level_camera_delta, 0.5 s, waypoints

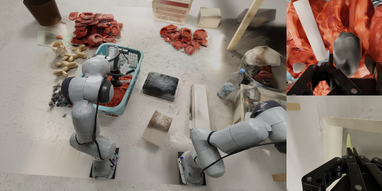R 1073 991 300, 67 71 -22, -68 70 22, 3. L -232 1014 759, -6 98 -17, -21 -17 -96, 62. Camera 1167, -1 85 53, 100 1 0

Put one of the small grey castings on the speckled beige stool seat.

R507504501499499499521 L506507503500496498496
